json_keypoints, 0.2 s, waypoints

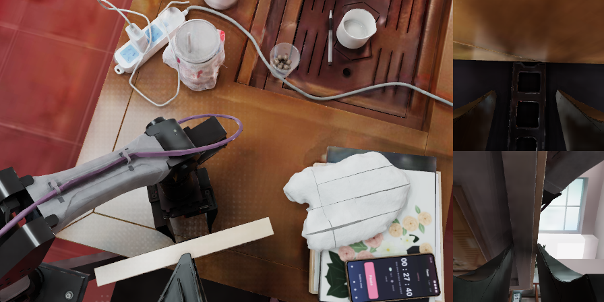R 136 -2 244, 86 51 0, 0 1 100, 25. L 180 18 50, -42 -20 -88, 50 -86 -4, 66. Camera 198 -49 833, 19 5 -98, 26 -97 0
{"right": {"points": [32.7, -63.1, 244.3, 136.2, -2.4, 221.2, 136.2, -2.1, 266.2]}, "left": {"points": [231.0, 42.2, 155.9, 201.8, -19.0, 48.0, 158.5, 55.1, 51.9]}}

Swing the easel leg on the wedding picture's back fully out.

{"right": {"points": [32.7, -63.1, 244.3, 136.2, -2.3, 233.7, 136.2, -2.2, 253.7]}, "left": {"points": [222.0, 38.9, 171.6, 196.7, -26.0, 64.8, 152.6, 47.9, 65.0]}}
